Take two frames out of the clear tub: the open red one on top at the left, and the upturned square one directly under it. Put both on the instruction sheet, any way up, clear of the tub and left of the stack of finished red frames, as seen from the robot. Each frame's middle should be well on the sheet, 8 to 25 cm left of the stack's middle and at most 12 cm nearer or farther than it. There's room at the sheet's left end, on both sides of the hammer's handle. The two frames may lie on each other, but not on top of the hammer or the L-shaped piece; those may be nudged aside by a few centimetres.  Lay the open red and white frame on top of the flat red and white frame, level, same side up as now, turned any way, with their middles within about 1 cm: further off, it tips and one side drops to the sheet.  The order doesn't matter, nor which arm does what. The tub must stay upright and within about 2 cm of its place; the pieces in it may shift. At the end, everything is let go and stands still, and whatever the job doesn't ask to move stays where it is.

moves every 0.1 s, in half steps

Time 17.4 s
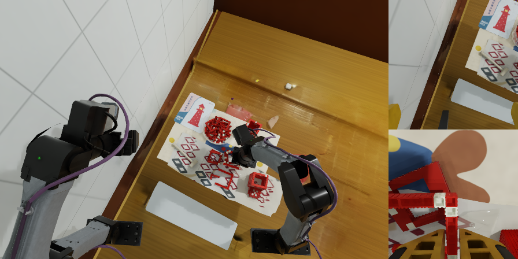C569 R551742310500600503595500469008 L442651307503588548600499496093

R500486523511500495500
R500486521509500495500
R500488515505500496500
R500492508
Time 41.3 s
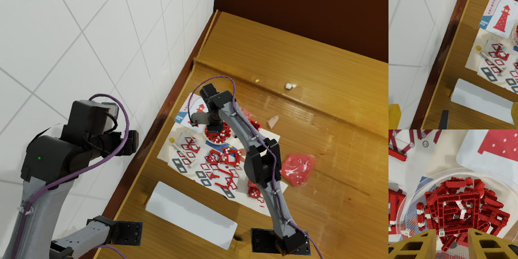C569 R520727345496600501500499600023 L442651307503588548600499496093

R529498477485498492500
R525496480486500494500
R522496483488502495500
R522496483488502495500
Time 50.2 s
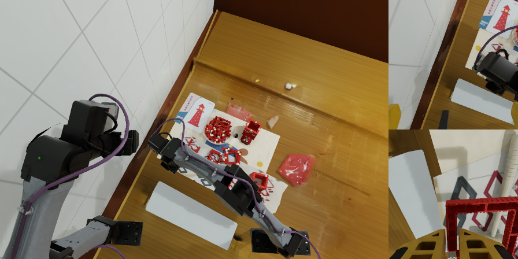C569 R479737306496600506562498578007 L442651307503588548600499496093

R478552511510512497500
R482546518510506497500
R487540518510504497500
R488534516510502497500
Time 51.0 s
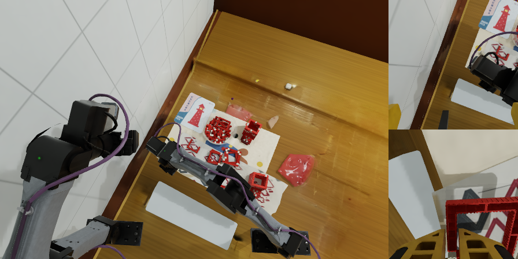C569 R478746306498600505566497575007 L442651307503588548600499496093

R493526510507498496500
R493524510508498498500
R495520510508498498500
R495518510508498498500
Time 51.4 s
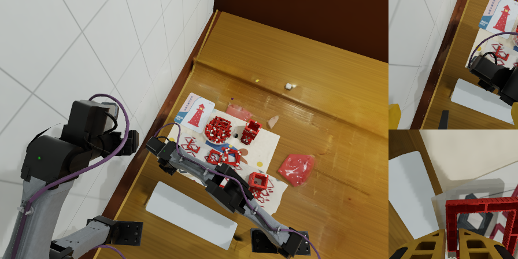C569 R477747307499600505566497575007 L442651307503588548600499496093

R496518507508498498500
R496518507508498498500
R496518507507498496500
R496518507507498496500
R496516507507498496500
R496508507506500498500
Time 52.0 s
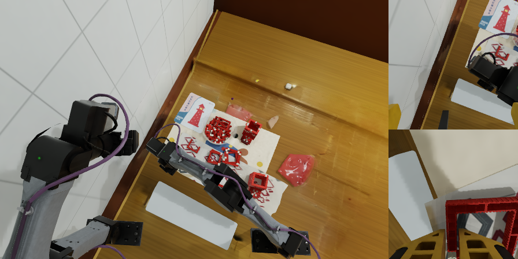C569 R478749307500600506566495575007 L442651307503588548600499496093

R493498506
R495498504
R496500499
R497500497
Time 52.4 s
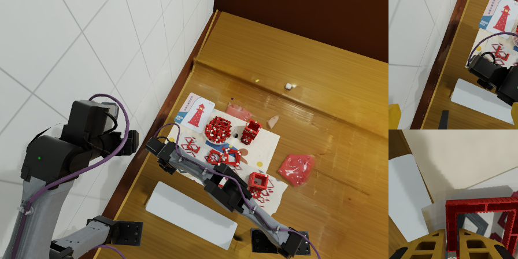C569 R477749308500600509566493575007 L442651307503588548600499496093

R497500497
R497500497
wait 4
R501504498
R501506498
R501506498500500500526
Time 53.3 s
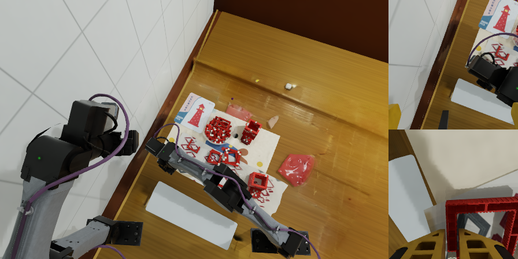C569 R477749308500600509566493575012 L442651307503588548600499496093

R501506498500500500526
R501506498500500500515
R503506497
R503506497
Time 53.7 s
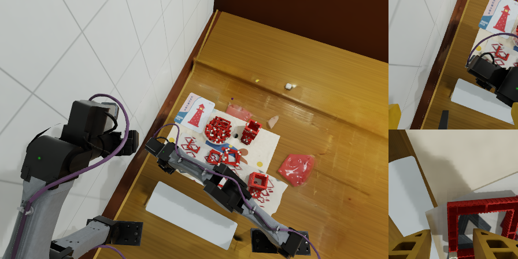C569 R476749309500600509566493575032 L442651307503588548600499496093

R505506496
R505502496
R507496496
R505482496500498500500
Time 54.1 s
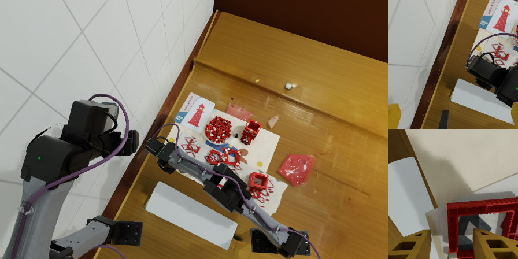C569 R476749309499600509566493575032 L442651307503588548600499496093

R505470496501500502500
R505446496504500505500
R504418499505498509500
R509386495504498507500
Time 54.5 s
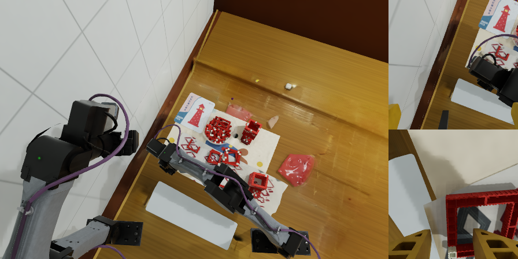C569 R478748308499600509566493575032 L442651307503588548600499496093

R509358495505498509500
R531340478504498507500
R560336457
R557376460
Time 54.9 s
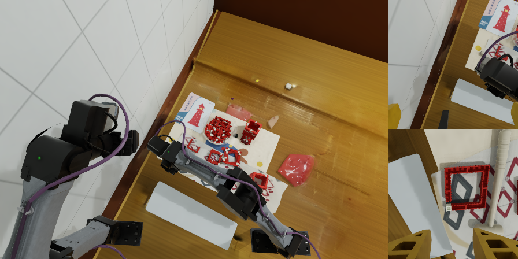C569 R481730305496599512566494575032 L442651307503588548600499496093

R534418475
R516456489
R518476489
R518476489
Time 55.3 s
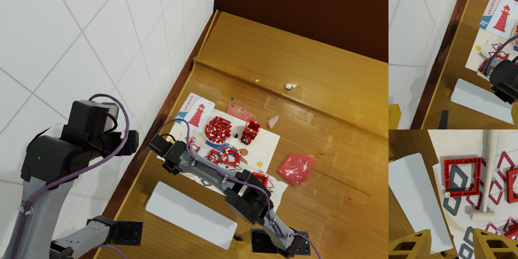C569 R483726304495599513566494575032 L442651307503588548600499496093

R516476489
R514476490
R507472496
R501474498
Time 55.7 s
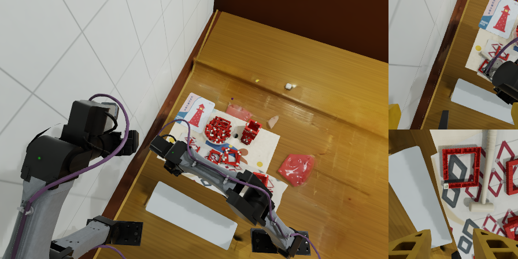C569 R485724303497599511566494575032 L442651307503588548600499496093

R498482501
R498494501
hold
R498506501
R498504501
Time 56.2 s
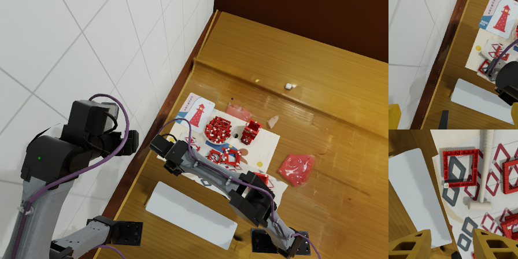C569 R485722303496599512566494575032 L442651307503588548600499496093

R498504501
R498504501
R498504501
R498504501
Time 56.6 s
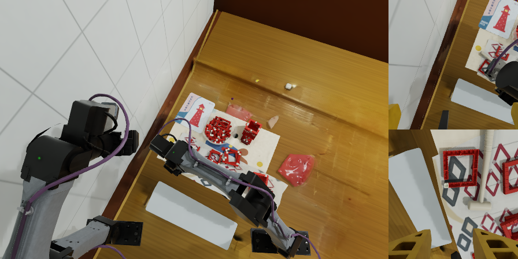C569 R485722303496599512565494575032 L442651307503588548600499496093

R498504501
R498504501
R498504501
R498504501
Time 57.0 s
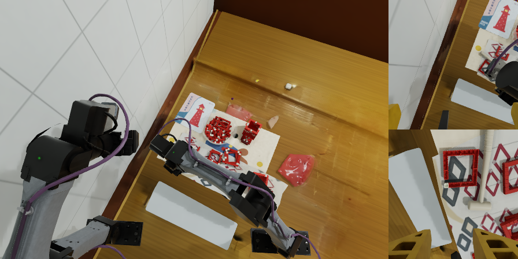C569 R485722303496599512565494575032 L442651307503588548600499496093

R499504502
R499504502
R499504502
R498504501
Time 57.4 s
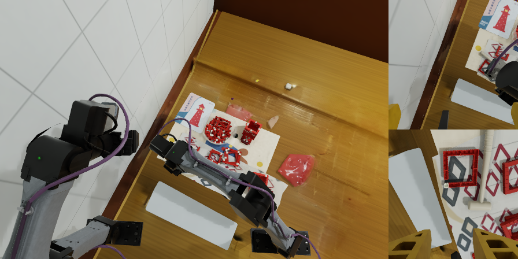C569 R485722303496599512565494575032 L442651307503588548600499496093

done
